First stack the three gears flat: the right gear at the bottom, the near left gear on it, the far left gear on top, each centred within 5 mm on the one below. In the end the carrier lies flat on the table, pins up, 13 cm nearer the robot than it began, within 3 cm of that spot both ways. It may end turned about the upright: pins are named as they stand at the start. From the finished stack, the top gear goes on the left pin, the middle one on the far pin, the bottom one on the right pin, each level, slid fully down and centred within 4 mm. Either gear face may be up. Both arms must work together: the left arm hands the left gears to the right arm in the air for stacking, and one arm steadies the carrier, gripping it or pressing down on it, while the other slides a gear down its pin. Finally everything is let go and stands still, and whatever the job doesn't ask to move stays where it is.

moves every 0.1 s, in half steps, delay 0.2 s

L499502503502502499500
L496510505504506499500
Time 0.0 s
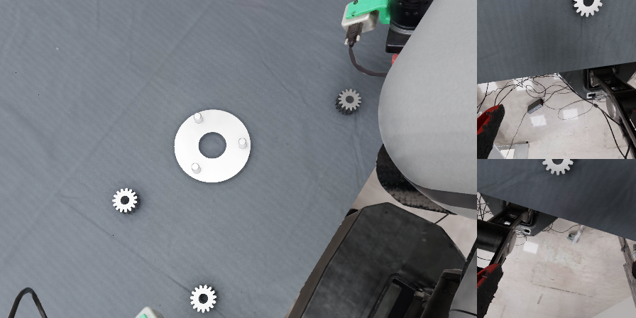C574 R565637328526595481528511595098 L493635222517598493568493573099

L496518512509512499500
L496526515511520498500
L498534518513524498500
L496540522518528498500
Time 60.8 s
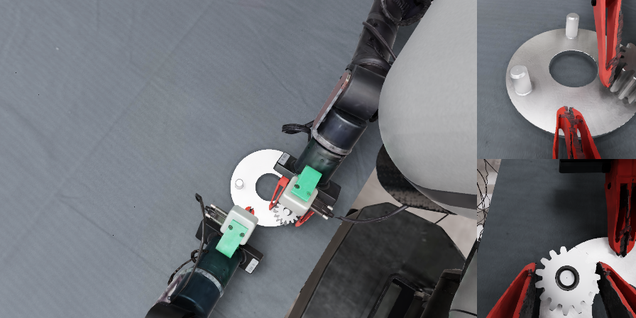C574 R520670274459568439416497554042 L506674276545550574585502447000

R500504500 L499518484493500500500
R502506499 L497518485492500498500
R501506497 L499518484491500501500
R499506498 L496520483491500501500
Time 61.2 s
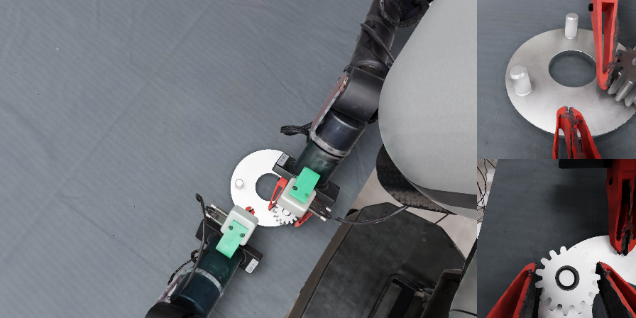C574 R520671274460569440416498554042 L506674276545550574584503446000

R499506498 L497518485494500502500
R499504498 L497518485493500500500
R497504499 L497518485494500502500
R499504498 L497518485493500500500
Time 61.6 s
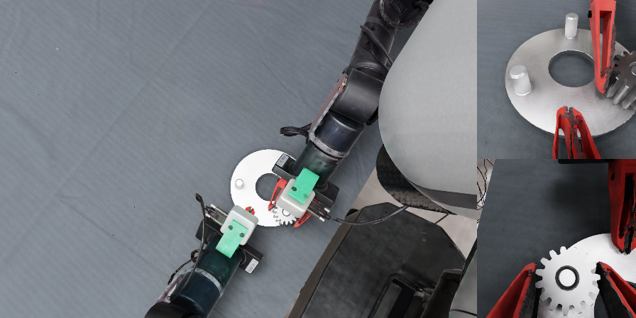C574 R520672274460569440416498554042 L506674276546550574584502446000

R499506498 L497518485491500501500
R499504498 L497518485491500501500
R499504498 L497518485494500502500
R499504498 L497518485494500502500
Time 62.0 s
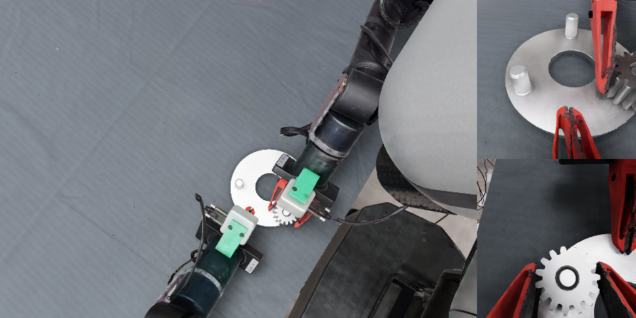C574 R520672274460568439416498554042 L506674276546550574584502446000

R499504498 L497518485494500502500
R499504498 L497518485494500502500
R500504500 L499518484494500502500
R500504500 L497518485493500500500
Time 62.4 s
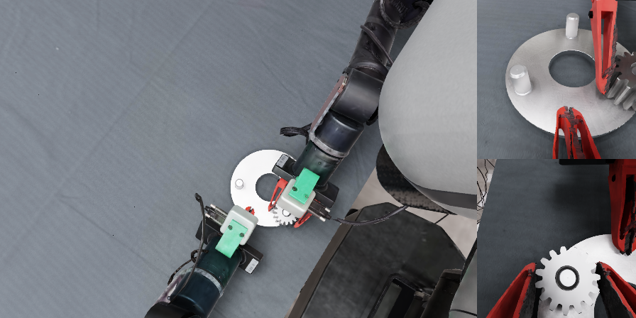C574 R520672274459568439416498554042 L506674276545550574584502447000

R500504500 L499518484493500500500
R500504500 L497518485493500500500
R500504500 L497518485492500503500
R498504501 L497518485491500501500
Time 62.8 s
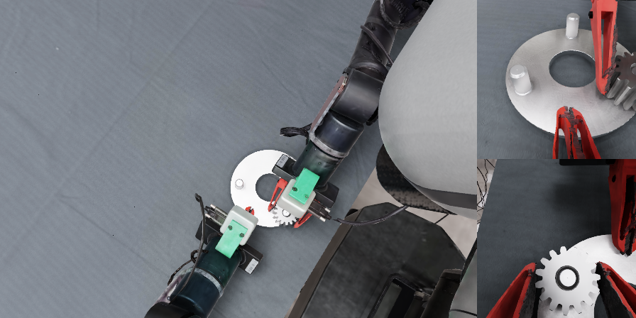C574 R520672274459568439416498554042 L506674276546550574584502446000

R498504501 L497518485494500502500
R500504500 L497518485493500500500
R500504500502500499515 L499518484493500500500
R500504500502500499515 L497518485493500500500
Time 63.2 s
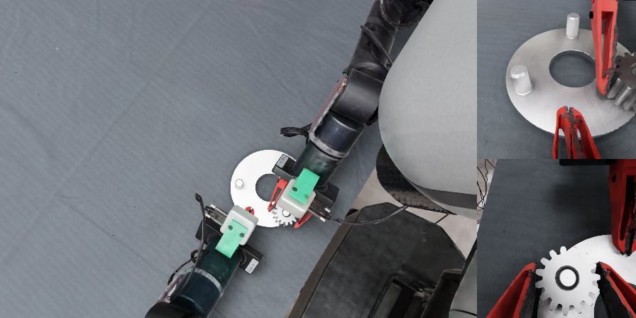C574 R520672274459568439416498554042 L506674276545550574584502447000

R501504502502500499512 L497518485493500500500
R503500505 L497518485493500500500
R503500505 L497518485493500500500
R502500503 L497518485491500501500
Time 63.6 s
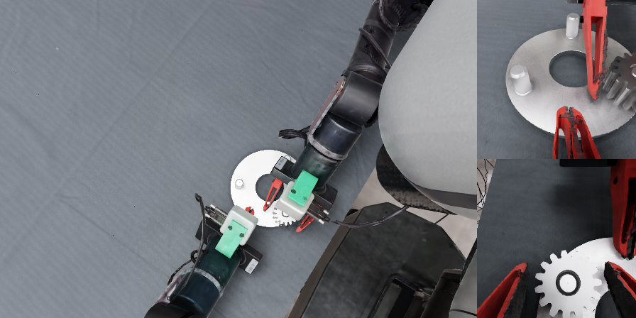C574 R519673273459568439416497553055 L506674276546550574584502446000

L497518485492500503500
R501488504 L497518485492500503500
R499476503 L497518485494500502500
R500468500 L497518485494500502500
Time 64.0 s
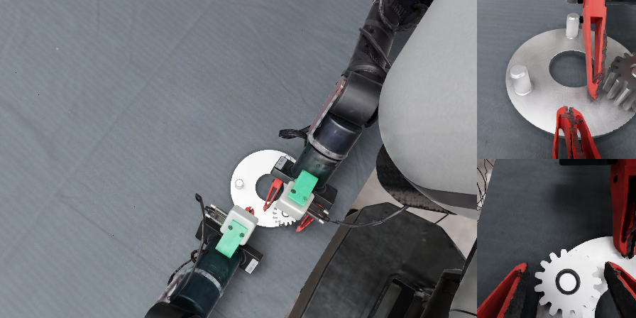C574 R520673273459568439416497554055 L506674276545550574584502446000

R497468499 L497518485493500500500
R499466498500498500512 L497518485493500500500
R499466498500498500512 L497518485493500500500
R497464499498500501507 L499518484493500500500
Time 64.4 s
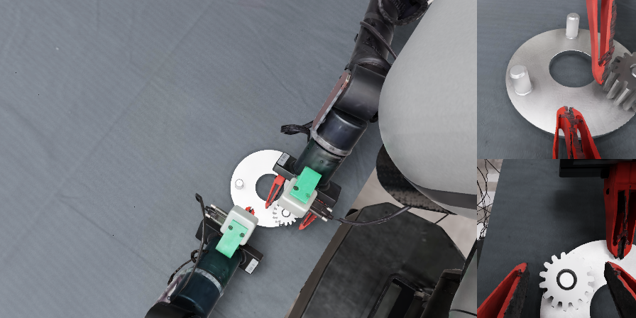C574 R520668274460569440416498554058 L506674276545550574584502446000

R498466497 L497518485493500500500
R499466498 L497518485493500500500
R499478498 L497518485491500501500
R498488497 L497518485491500501500
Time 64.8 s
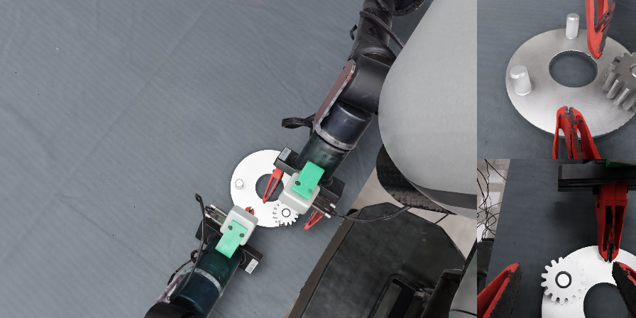C574 R520662274460569440416498554068 L506674276546550574584502446000

R501496497 L497518485494500502500
R501496497 L497518485494500502500
R501496497 L497518485494500502500
R501496497 L497518485494500502500
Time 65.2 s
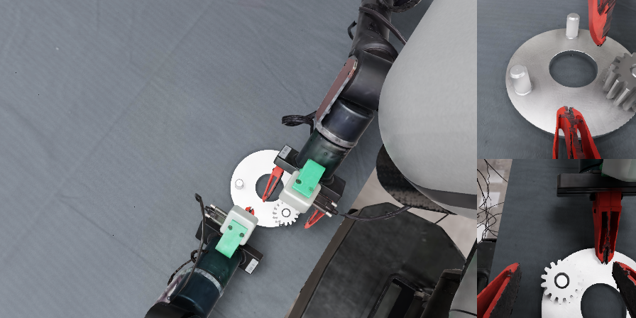C574 R520660274460569440416498554068 L506674276546550574584502446000

R501496497 L497518485494500502500
L497518485494500502500
L497518485493500500500
L497518485493500500500
L497518485493500500500
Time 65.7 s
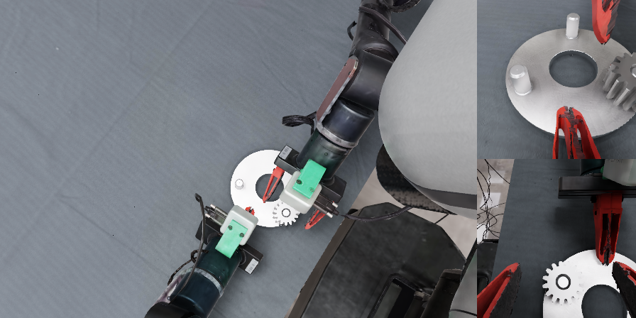C574 R520660274460568439416498554068 L506674276546550574584502446000

L497518485492500503500
L497518485492500503500
L497518485494500502500
L497518485494500502500
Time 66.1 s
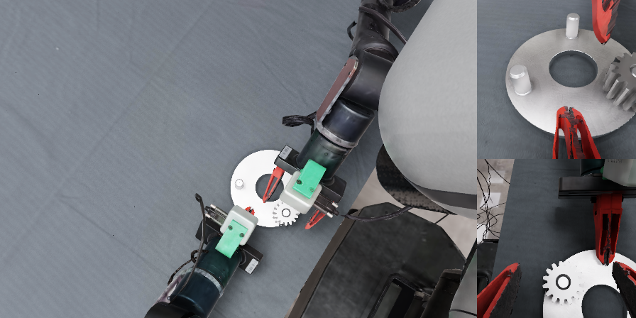C574 R520660274460568439416498554068 L506674276545550574584502446000

R503504508 L497518485493500500500
R514510524501500497500 L497518485493500500500
R529518550501500494500 L497518485493500500500
R544526579503502493500 L497518485493500500500
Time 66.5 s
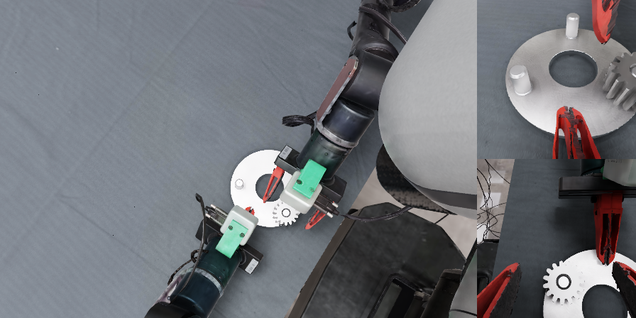C574 R520660274460568439415498553068 L506674276545550574584502446000

R556528602502504492500 L497518485493500500500
R566522617502508492500 L497518485491500501500
R576516627502512492500 L497518485491500501500
R580506627502516492500 L497518485494500502500
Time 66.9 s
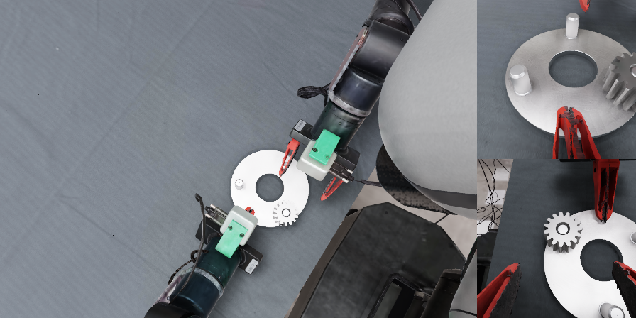C574 R528663288463569438415501552068 L506674276546550574584502446000

R579494628503520493500 L497518485494500502500
R576484620503522498500 L497518485494500502500
R570478612504524499500 L497518485492500503500
R563476597504522499500 L497518485493500500500
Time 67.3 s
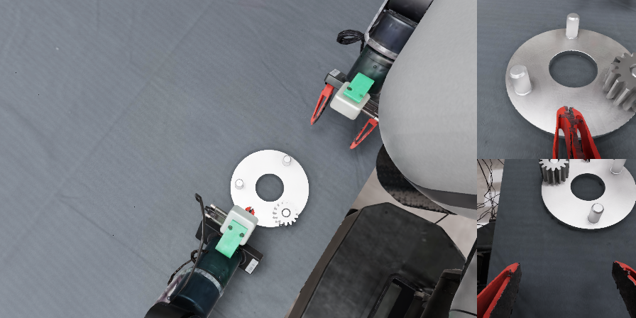C574 R542661310459570441420503559068 L506674276546550574584502446000

R552474581506520501500 L497518485494500502500
R540478563506518501500 L497518485493500500500
R526486538506510501500 L497518485492500503500
R514496517 L497518485491500501500
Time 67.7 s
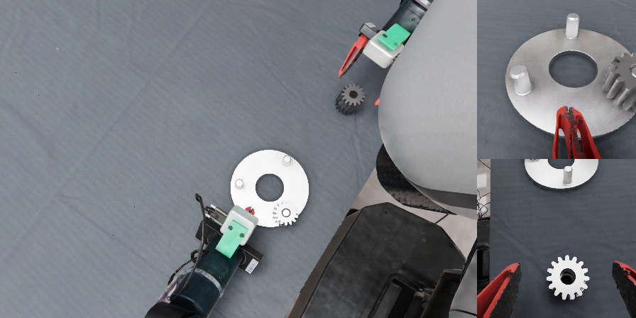C574 R552656327451570449428500570068 L506674276546550574584502446000

R505498504 L497518485494500502500
L497518485493500500500
L497518485493500500500
L497518485493500500500
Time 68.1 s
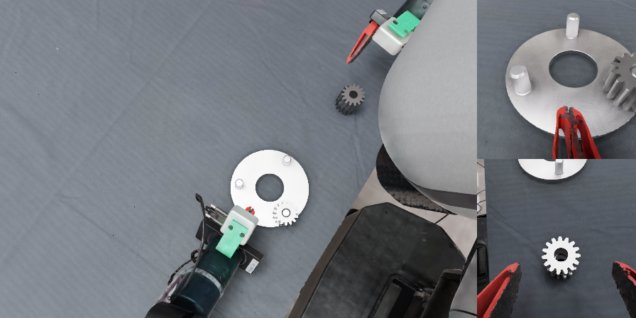C574 R554655330449571451430499572068 L506674276545550574584502447000

L497518485493500500500
L497518485493500500500
L497518485491500501500
L497520485492500503500
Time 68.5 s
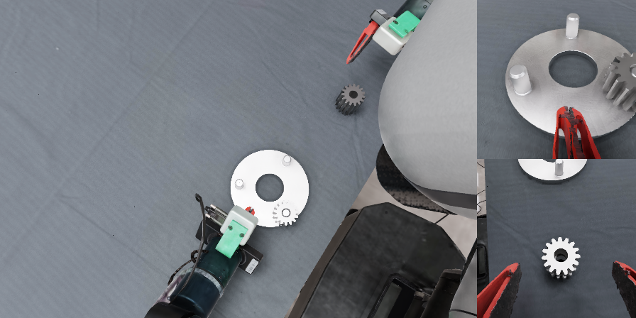C574 R554655330449571451430499572068 L506674276546550574584502446000

L497518485494500502500
L497518485494500502500
L497518485493500500500
L497518485493500500500
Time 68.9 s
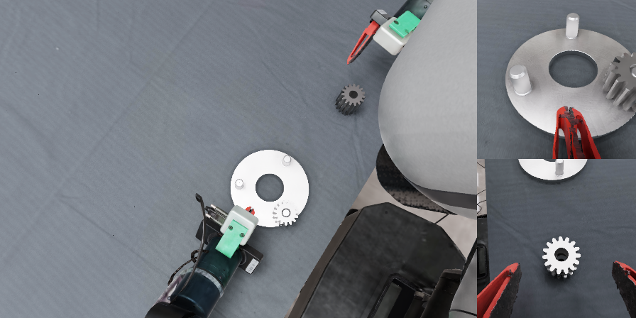C574 R555655330449571451430499572068 L506674276545550574584502446000

L497518485493500500500
R503512501500504500500 L497518485491500501500
R505524504500508500500 L497518485491500501500
R508532504499510498500 L497518485492500503500
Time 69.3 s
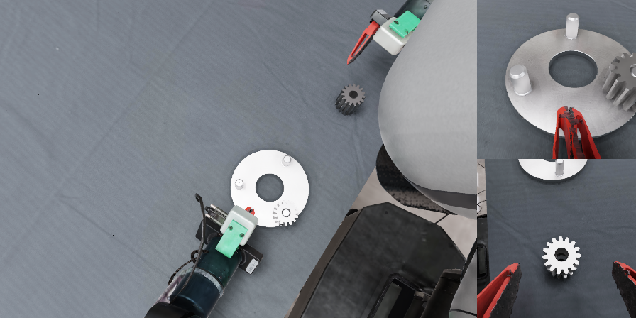C574 R555655330448571451431499572068 L506674276546550574584502446000

R507532507499510498500 L497518485494500502500
R498530497 L497518485494502502500
R488526489 L497518485493500500500
R483524485 L497518485493500500500
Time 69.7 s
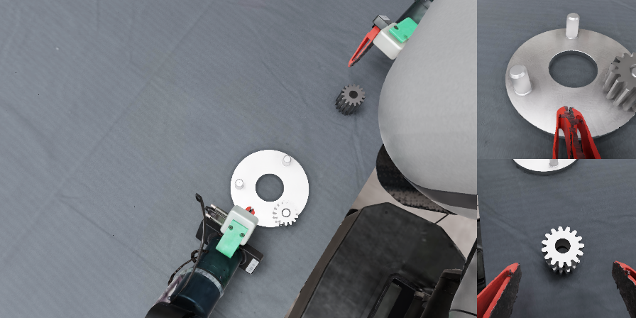C574 R556660331446570454435500576068 L506674276545550574584502446000

R483526485 L497518485492500503500
R484526487 L497518485491500501500
R490516492 L497518485494500502500
R488514493 L497518485493500500500
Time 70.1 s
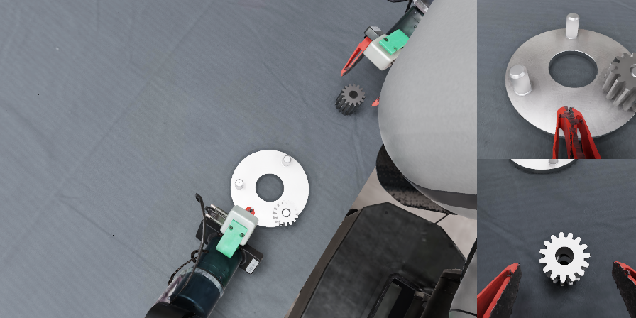C574 R553664328445570454436500576068 L506674276545550574584502446000

R488518493 L497518485493500500500
R487520492 L497518485493500500500
R489518491 L497518485493500500500
R491514497 L497518485491500501500
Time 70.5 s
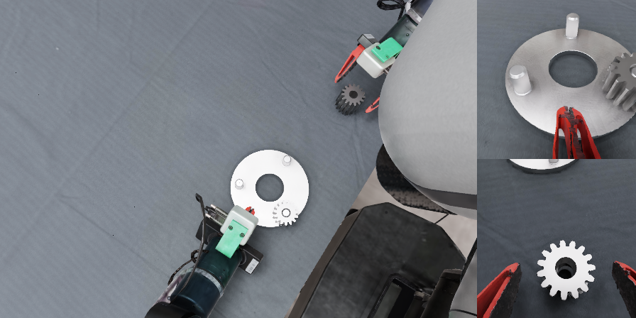C574 R551666326445570454435500576068 L506674276546550574584502446000

R494510499502500499460 L497518485491500501500
R497506502502500499460 L497518485494500502500
R498504504502500499460 L497518485494500502500
R498504504502500499460 L497518485494500502500
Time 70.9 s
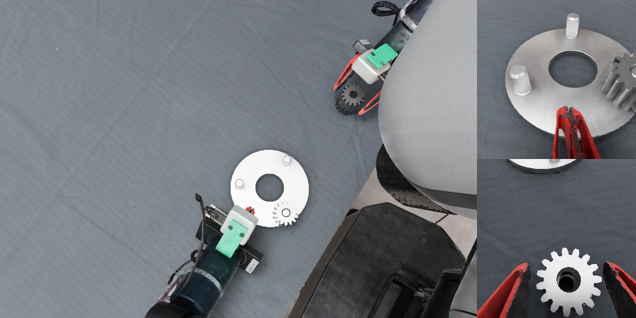C574 R550668325446570454435500576048 L506674276546550574584502446000

R498504504502500499460 L497518485494500502500
R498504504502500499460 L497518485494500502500
R499492503 L497518485494500502500
R499480503 L497518485494500502500
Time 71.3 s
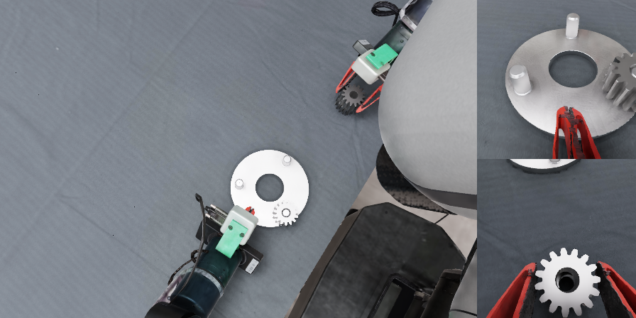C574 R550668325446570454435500576042 L506674276546550574584502446000

R499472503 L497518485493500500500
R497462502 L497518485493500500500
R494460499 L497518485493500500500
R496472498 L497518485492500503500
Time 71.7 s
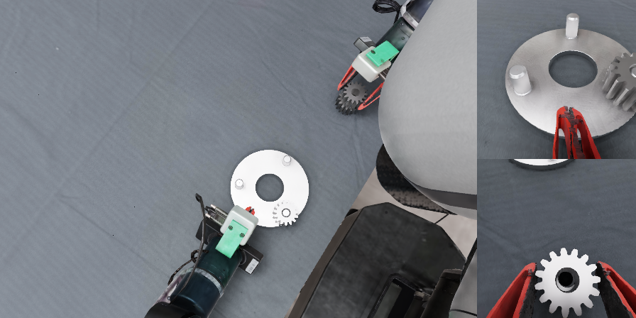C574 R551666326448572455435501576042 L506674276546550574584502446000

R496484498 L497518485492500503500
R496490498 L497518485494500502500
R495490496 L497518485493500500500
R495490496 L497518485493500500500
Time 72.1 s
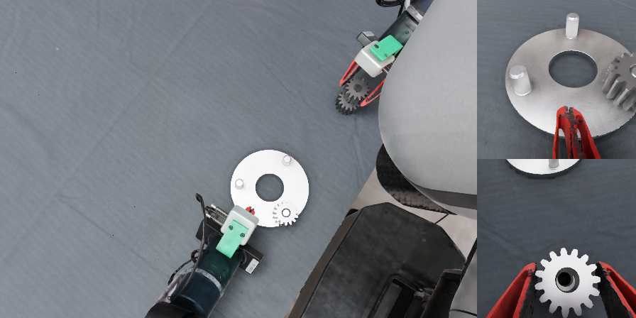C574 R551663326447572455435501576042 L506674276545550574584502446000

R495490496 L497518485493500500500
R496492498 L497518485493500500500
R498494497 L497518485493500500500
R499496498 L497518485491500501500
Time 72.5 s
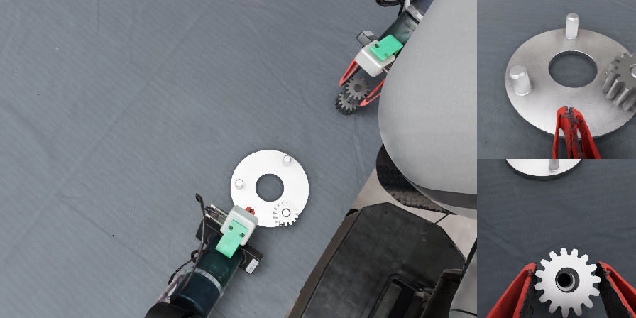C574 R550663326447572455435500576042 L506674276546550574584502446000

L497518485491500501500
L497518485494500502500
L497518485494500502500
L497518485494500502500
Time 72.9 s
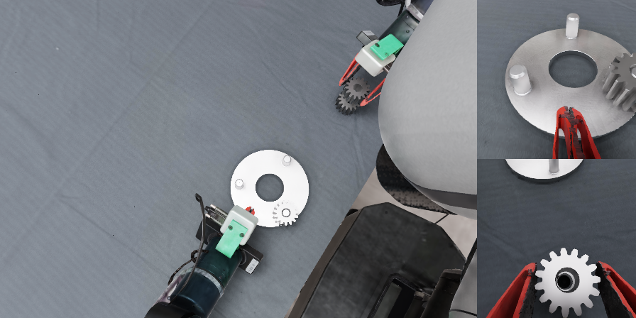C574 R550662325447571454435500576042 L506674276546550574584502446000

R492502496 L497518485494500502500
R468506485497498502490 L497518485492500503500
R437512470493494504490 L497518485492500503500
R404514451493488507490 L497518485494500502500
R381510431491484508490 L497518485493500500500
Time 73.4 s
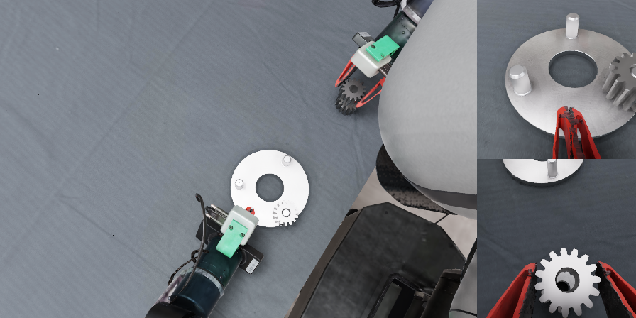C574 R547662324446570453434500576042 L506674276545550574584502446000

R367498409488480508490 L497518485493500500500
R364486394490476507490 L497518485493500500500
R370476385494474509490 L497518485493500500500
R385466382494474509490 L497518485493500500500
